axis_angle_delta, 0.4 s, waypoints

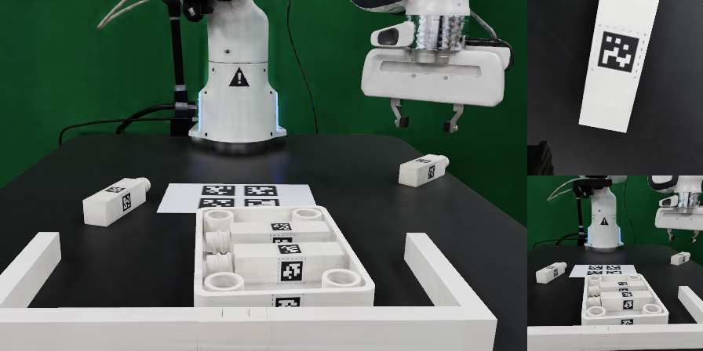R 247 268 95, 0 0 -100, 59 80 0, 55. Camera 1019 -65 239, -95 11 -28, 11 99 2

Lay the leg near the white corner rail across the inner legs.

position: -3.0 1.7 0.8; rotation: 0.01 -0.01 -1.00 12.1; gripper: 5.6
